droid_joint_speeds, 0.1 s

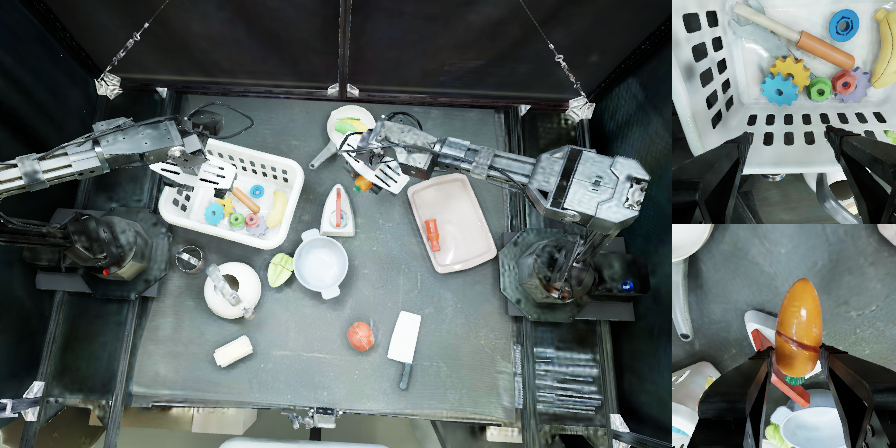R joints -23 17 2 0 66 105, 164 -57 104, 4 5 -100, -60 -80 -6, 33. L joints 29 -18 36 1 74 -51, 112 266 142, -1 3 -100, -19 -98 -3, 60. Camera -164 -11 962, 26 1 -97, 5 -100 0

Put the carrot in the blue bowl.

[0.08, -0.01, -0.06, 0.00, 0.08, 0.05, 0.56, 0.00, -0.04, -0.17, 0.00, 0.20, 0.00, 0.00]
